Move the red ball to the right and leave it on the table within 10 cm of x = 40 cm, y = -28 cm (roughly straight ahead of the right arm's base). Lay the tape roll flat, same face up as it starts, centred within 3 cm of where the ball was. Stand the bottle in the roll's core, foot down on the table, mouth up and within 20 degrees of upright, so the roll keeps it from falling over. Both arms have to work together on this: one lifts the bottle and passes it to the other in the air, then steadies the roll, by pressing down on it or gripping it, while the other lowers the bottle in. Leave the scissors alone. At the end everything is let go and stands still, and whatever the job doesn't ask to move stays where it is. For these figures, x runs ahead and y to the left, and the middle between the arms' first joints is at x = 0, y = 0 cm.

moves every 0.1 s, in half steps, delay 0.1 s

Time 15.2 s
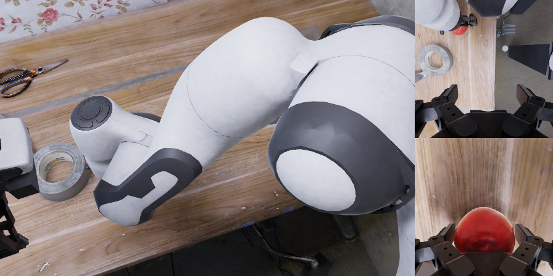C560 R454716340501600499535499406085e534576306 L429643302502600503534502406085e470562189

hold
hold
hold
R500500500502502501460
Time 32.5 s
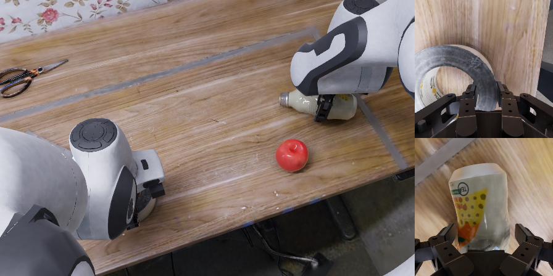C560 R570716399500600500475500403085e573571318 L457712328500600499535499406027e456560258

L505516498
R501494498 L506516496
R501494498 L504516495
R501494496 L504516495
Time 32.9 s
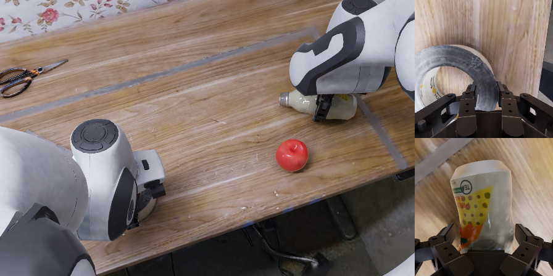C560 R570717400500600500475500403085e573572319 L457712328500600500534500406027e456560258

R501494496 L504516495
R501494496 L504516495
R501494496 L504516495
R501494496 L504516495
R501494496 L504516495
R500494496 L504516495
R500496494 L504516495
R500498494 L504516495
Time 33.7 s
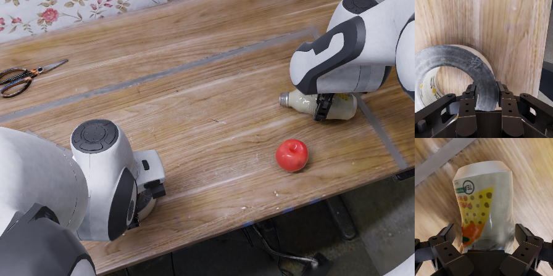C560 R570716401500600500475500403085e573572319 L457712328500600500534500406027e456560258

R501500492 L504516495
R501500492 L504516495
R500500494 L504514495
L504516495
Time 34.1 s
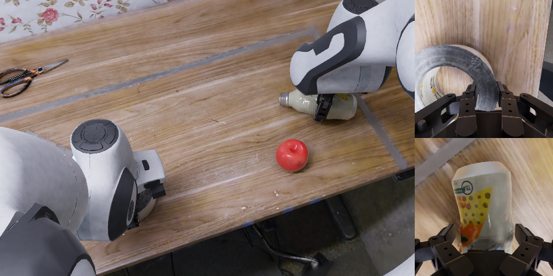C560 R570716400500600500475500403085e573572319 L457712328500600500534500406027e456560258

L504516495
L504516495
L504516495
L504514495
L504516495
R500502500500502500460 L504516495500502500525
R500502500500502500460 L504514495500502500525
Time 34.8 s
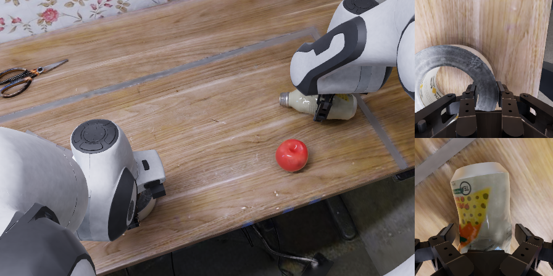C560 R570716400500600500475500403083e573572318 L457712328500600500534500406027e456560259

R500502500500502500460 L504516495500500500525
R500500500500500500460 L504514495500500500518
R498502499500500500460 L501506498500500500505
R498502499500500500460 L497496501
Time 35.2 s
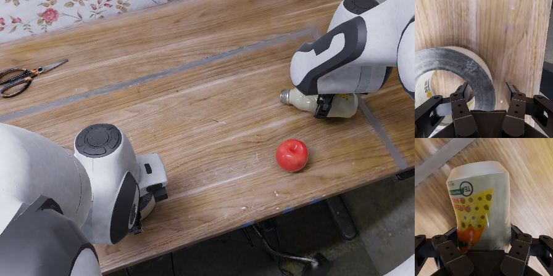C560 R570716400500600500474500403057e573572318 L458715327500600500534500406052e456561260

R499502502500500500460 L497490503
R499500502500500500460 L496488505
L494488504
L497488503
L497488503
L497490503
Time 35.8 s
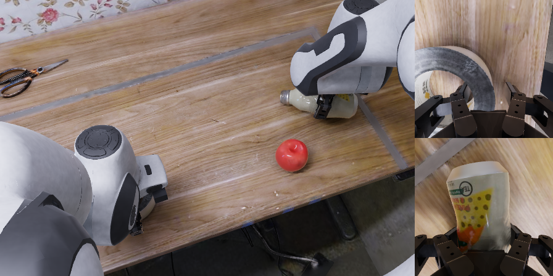C560 R570716399500600500474500403057e573571318 L458716327500600500534500406052e456562261

R499474502 L497466501
R499448502 L499444497
R497404501 L497406497500500496500
R496368499 L498374495499500491500
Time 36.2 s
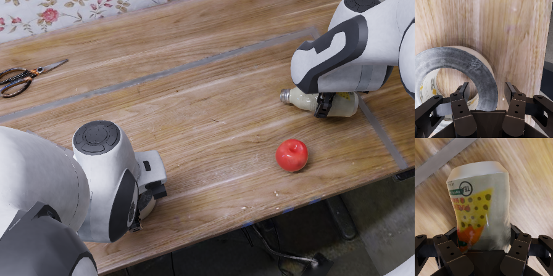C560 R570713400500600500475500403057e573570316 L457711329500600501534501406052e456560257

R483346489497496507490 L492356499503502475500
R468340479492492514490 L487350501506504462500
R438362461492488520490 L473356509508506452500
R417386450491484522490 L460366514510506446500
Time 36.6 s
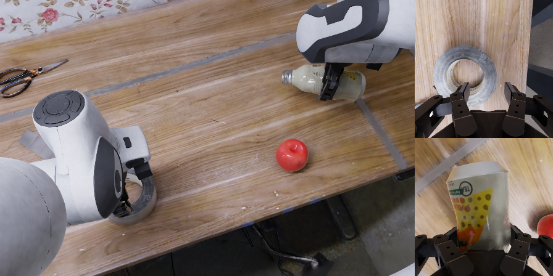C560 R567692398496600497476496403056e573562304 L455691330511599502534499406052e457554240

R395428439491484522490 L454374525511506444523
R384460429491484522490 L453380533512506442523
R379484420491484522490 L457384539512506442522
R378494418493484523490 L459384544512506442509
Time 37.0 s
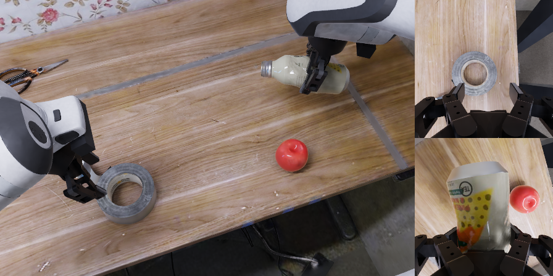C560 R549679390483598491485489402056e572557293 L446671332536593507532495405070e455553229

R380496416493484523490 L459386549514506443500
R381492419495484524490 L458388552514506443500
R383488420498486523490 L464414553512506453500
R384486422498486523490 L471438551509506461500
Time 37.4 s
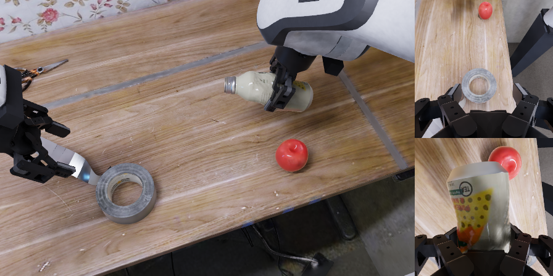C560 R528678378470594485495483402056e569556289 L439650335559580511529492405075e452553229

R384486422499486523490 L486474546507506472500
R384486422499486523490 L499496540505506481500
R384488422501488524490 L507508533505504487500
R386490425501488524490 L509510527504504489500
